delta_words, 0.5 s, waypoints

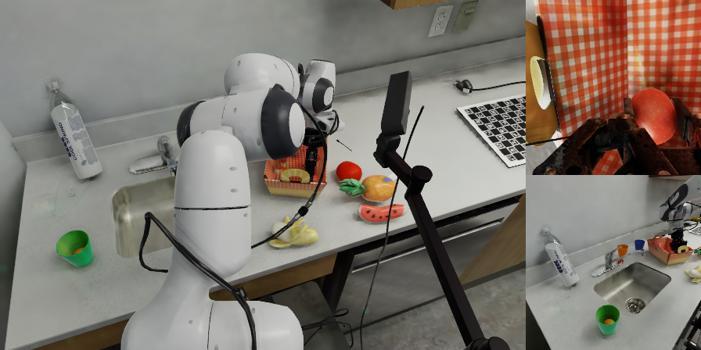R 137 838 753, -5 90 -43, 17 44 88, 40. Camera 881, 0 73 68, 100 0 0

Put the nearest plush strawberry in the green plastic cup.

R left 23 up 126 away 15 tipaway 7 ccw 10 tipleft 2 close 40
